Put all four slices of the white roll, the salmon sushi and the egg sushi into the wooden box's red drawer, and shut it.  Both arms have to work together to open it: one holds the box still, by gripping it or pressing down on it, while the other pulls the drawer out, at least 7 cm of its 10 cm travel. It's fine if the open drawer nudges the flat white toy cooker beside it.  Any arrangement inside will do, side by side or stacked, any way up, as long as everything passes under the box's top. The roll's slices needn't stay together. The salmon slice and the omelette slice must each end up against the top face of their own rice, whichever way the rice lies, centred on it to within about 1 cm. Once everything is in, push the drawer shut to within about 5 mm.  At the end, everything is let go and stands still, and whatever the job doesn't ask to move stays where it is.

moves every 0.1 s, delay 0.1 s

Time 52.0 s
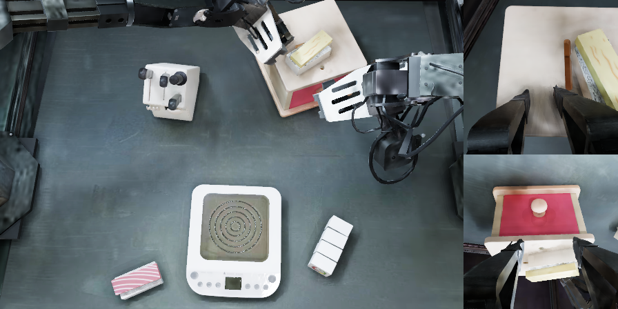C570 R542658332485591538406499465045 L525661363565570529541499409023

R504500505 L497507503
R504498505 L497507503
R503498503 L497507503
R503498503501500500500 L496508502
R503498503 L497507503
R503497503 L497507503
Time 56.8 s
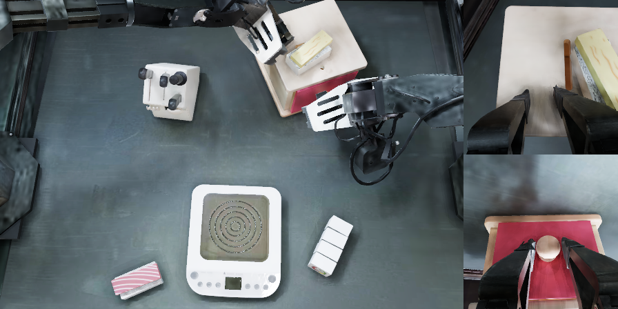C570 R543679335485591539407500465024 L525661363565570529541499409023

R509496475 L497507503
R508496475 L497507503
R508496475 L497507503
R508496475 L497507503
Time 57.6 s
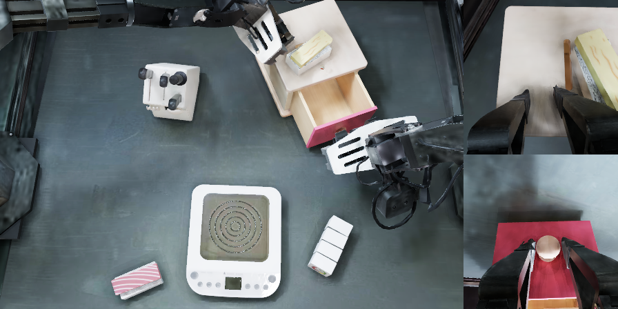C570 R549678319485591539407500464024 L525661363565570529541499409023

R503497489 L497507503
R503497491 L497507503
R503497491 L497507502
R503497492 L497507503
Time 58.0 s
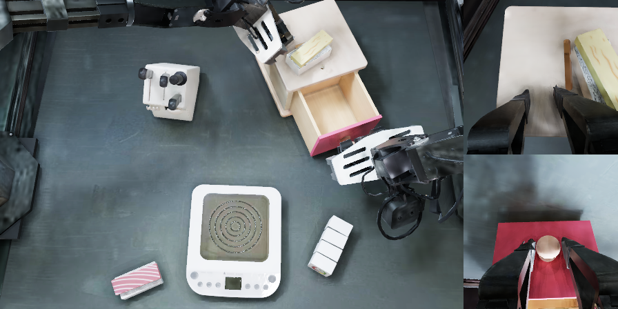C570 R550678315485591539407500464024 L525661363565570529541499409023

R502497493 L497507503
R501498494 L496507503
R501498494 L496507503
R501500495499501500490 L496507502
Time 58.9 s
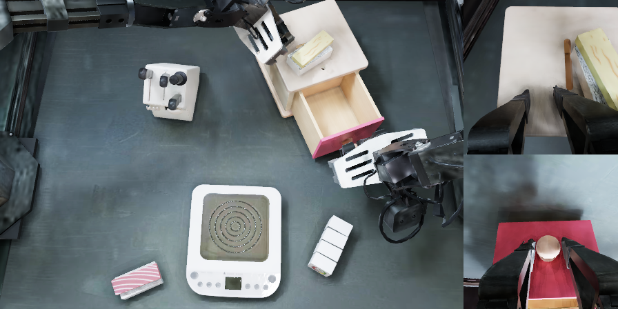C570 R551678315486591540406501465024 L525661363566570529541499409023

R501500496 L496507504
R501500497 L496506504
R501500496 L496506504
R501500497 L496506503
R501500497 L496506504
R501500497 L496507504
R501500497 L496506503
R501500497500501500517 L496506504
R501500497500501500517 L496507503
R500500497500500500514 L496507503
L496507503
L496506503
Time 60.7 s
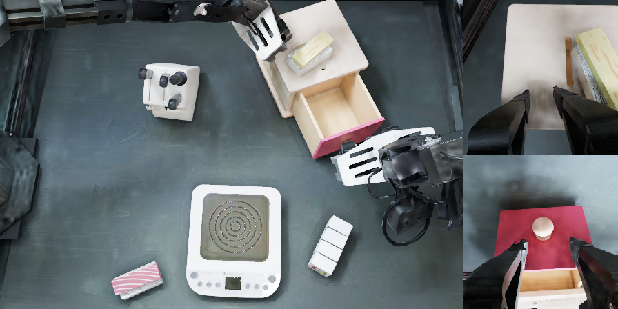C570 R550665312486591538404497471039 L523654362563572529542500409031

R491444514492520502508 L477436451500502500515
R487455527490526502508 L471455443500502501500
R483468538488529502500 L466471440499502503500
R481476542488529503500 L464477441499502504500
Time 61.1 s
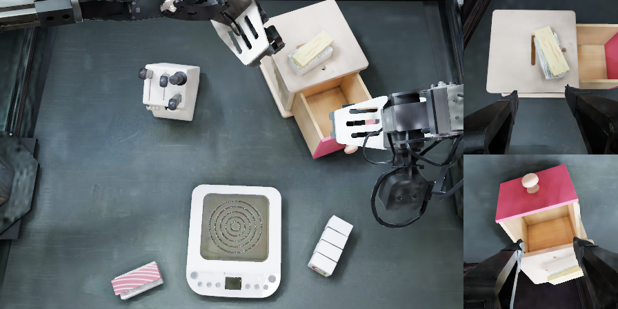C570 R546649319494595530400494499047 L514639343561575526541499409046

R480481544488529503500 L464481442499501504500
R479482544488529504500 L464485441499502504500
R479482544488529504500 L464492440499502504500
R479482544488529504500 L463497442499502504500
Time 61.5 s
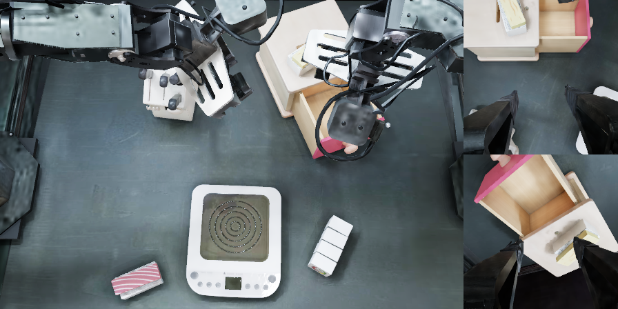C570 R539643335501599515408495538047 L499636319555580523539499408046

R479483544488529504500 L464504442499502504500
R479484544488530505500 L464509443499502504500
R485494534492522504500 L465516444499502504500
R490504523495515503500 L466520445499502505500
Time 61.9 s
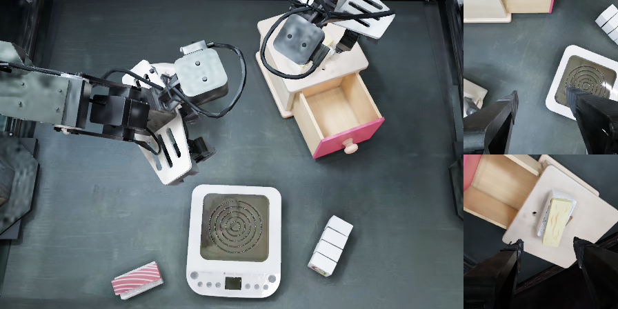C570 R533641348501600503423499564047 L488640300551584520538498408046

R493506513497508503500 L468528447499502506500
R493504509498506503500 L469535448500502507500
R496499508499504503500 L470536449500502506500
R498496507500503503500 L470536448500502505500
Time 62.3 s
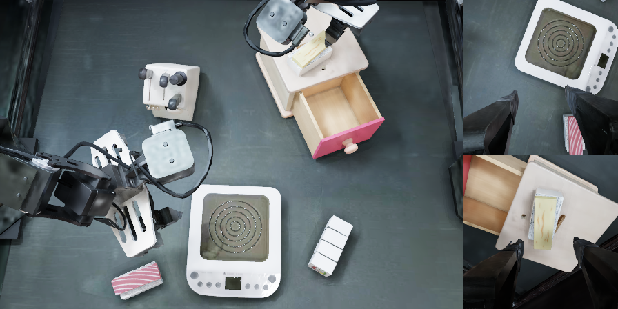C570 R532645350502600500428501569047 L477651281545588517537499407046

R499496503500501502500 L469537449500502505500
R501499500500501501500 L469537450500502505500
L479535465500502504500
R501498500 L487534478501502502500
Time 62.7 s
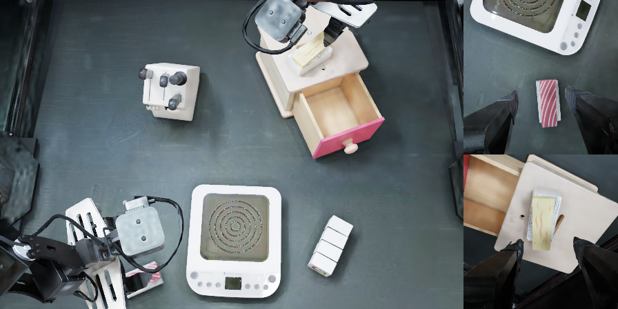C570 R532646350501600499428501569047 L466664263540590514536499407046

R500497500 L495526491
R501497500 L497519495
R501497500 L499511497
R501497500 L500506500
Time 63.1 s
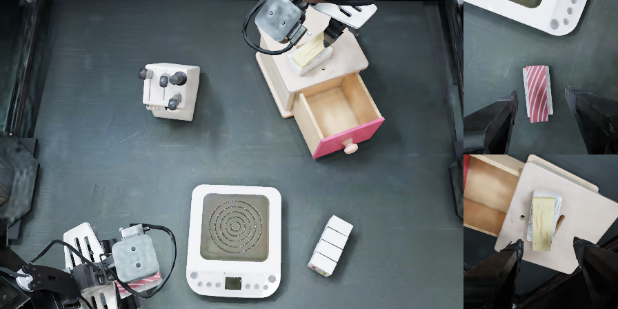C570 R532646350501600499428502570047 L464671261540591514536499407046

R500497500 L500503502
R500496500 L501502503
R500496501 L501501502
R500496500 L501501502
R500496500 L501501502
R500496500 L501501503
R500496501 L501501502
R500496500 L501501502
R501496501 L502501502
R500496501 L502501502
R501496501 L502501502
R501496501 L501501502
R500496500 L501501502
R500496500 L501501502
R501496501 L501501502
R501496501 L501501502
R500496501 L501501502
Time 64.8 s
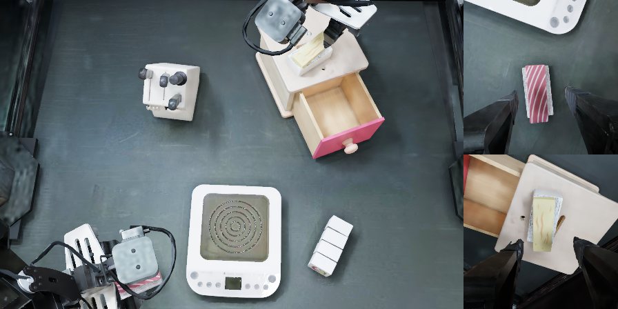C570 R532646350501600499428502570047 L464671261540590515535500406046

R500496501
R501496501
R501496501
R501496501
R500496501
R501496501
R500496501
R500496501
R501497501
R500497500
R506503502501504502500 L501510501500499499500
R509508504501508502500 L502519502501499498500
R509508504501507502500 L502517502
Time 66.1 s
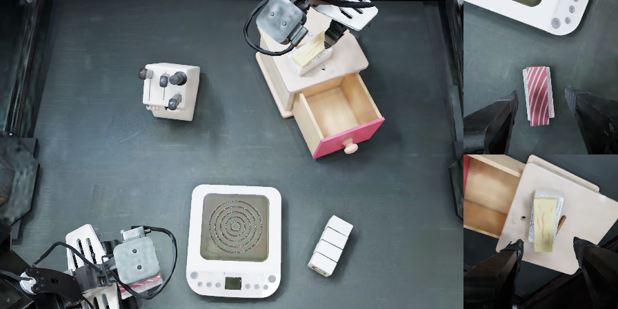C570 R533647350500600500431500572047 L465674261541590516536500407046

R505511503500504500500 L501513500
R502512502 L500510500
R501514501 L499510500
R501514501499501499500 L499508500
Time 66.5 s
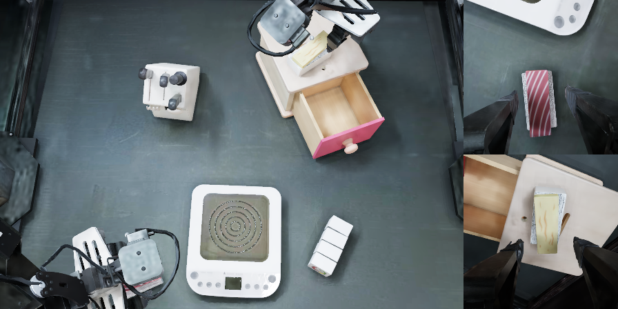C570 R534651351499600500433499574047 L465679261542589516536500407046

R501512501 L499506500
R500511501 L499506500
R501511500 L499508501
R500512500 L499509502
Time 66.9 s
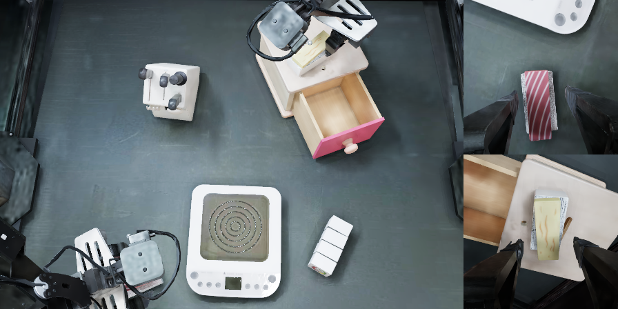C570 R534653351500600500434500575047 L465681261542589516536500407046

R500513500 L499509501
R500511500 L500506501
R500507500 L500504502
R500505499 L499502502
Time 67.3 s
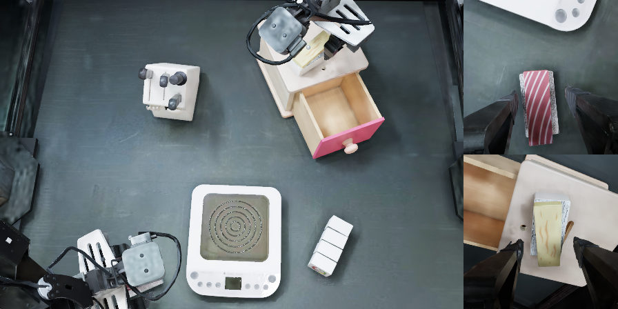C570 R534655351500600500434500575047 L466682261542589516535500406046

R500504499
R500504499
R500504499 L499501502
R500504500 L499501502
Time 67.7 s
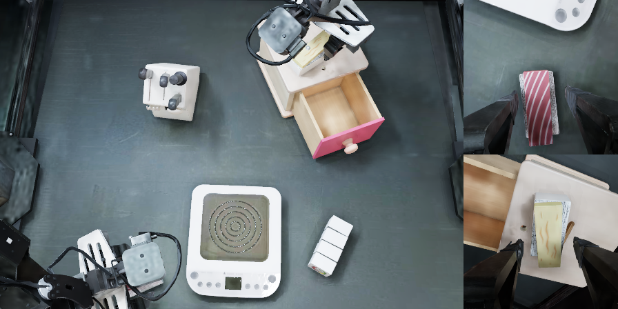C570 R534656351500600499434500575047 L465683261542589516535500406046

R499502500 L500501502
hold
hold
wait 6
R501500500500499499460 L500500500500500500460
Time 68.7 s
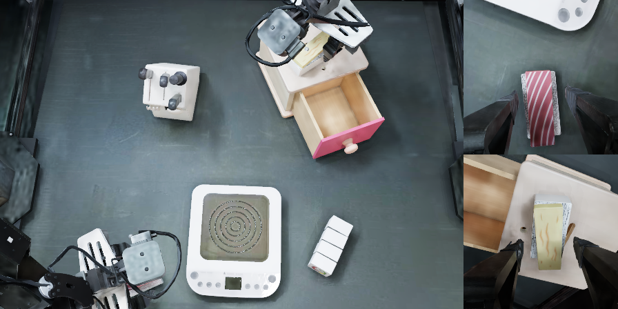C570 R534656351500600499434501575047 L465683262541590516536500407046

R500500500500499500460 L500500500500500500460
R500500500500499500467 L500499499500500500467
R500500500500500500476 L500500500500500500476
R500500500500500500476 L500500500500500500476
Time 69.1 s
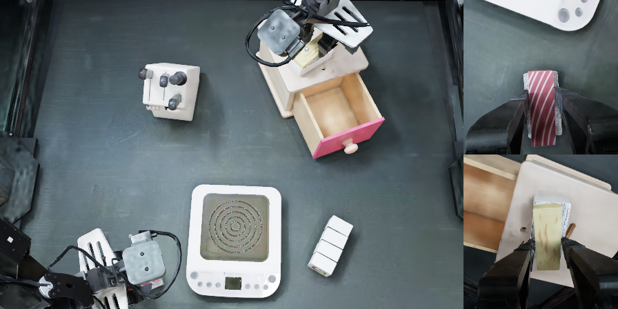C570 R534656351501600499434501575025 L465683262541590516536500407024

R500499500500499500476 L500500500500500500476
R498481500502499502490 L503480497498500498490
R495462500503499504490 L506461494497500497490
R502462487507502506490 L509450497497500496490
R512472475511506507490 L510449500497499497490
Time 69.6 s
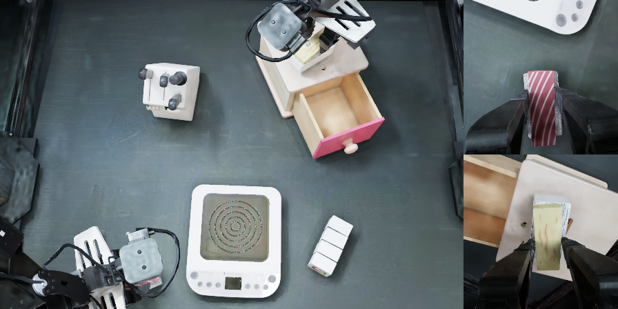C570 R534649350499600501435498576025 L466675262542589515536499407024

R521487457517510510490 L515457509498499497490
R526496447522513512490 L521462514498500497490
R528502442525514513490 L533471525497500497490
R528506442526513513490 L543478534497500497490
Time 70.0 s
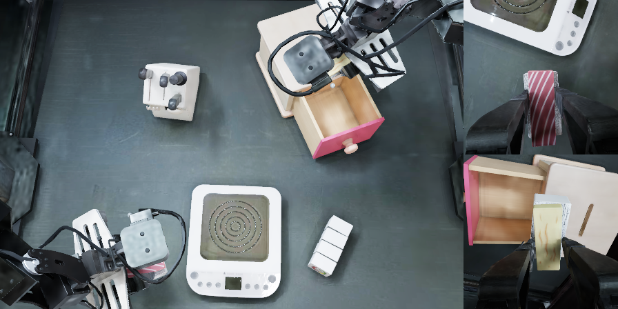C570 R542647332489596526453472584025 L472664267543589515536499407024

R519515468518508508490 L545481535497499497490
R508522494511502502490 L542483531497500497490
R503521509505502500490 L532487520498501497490
R500516507503501500490 L525489514498501497490
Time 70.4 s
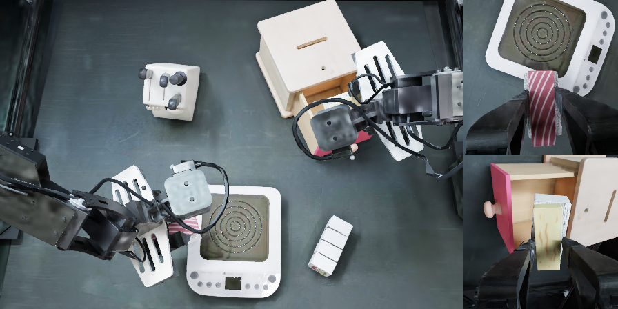C570 R547653324484590541462456581025 L485660280544589514536496407024

R500509505 L515491505498501497490
R500505504 L509492500
R500503503 L503496496499501499490
R500502503 L499500496500502500490
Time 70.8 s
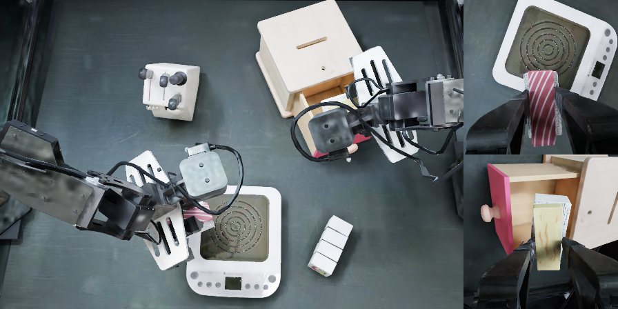C570 R547654324484590542462456581025 L487660282545589513537495407024

R500502503 L500499496
R501502503 L501498496
R500502503 L501498496
R501502503 L501498496
R500502503 L501499496
R500501503 L501498496
R500502503 L501498497
R500502503 L501498496
R501502503 L501498496
R500502503 L501498496
R501502503 L501498496
R500502503 L501498496
R500502503 L501498497
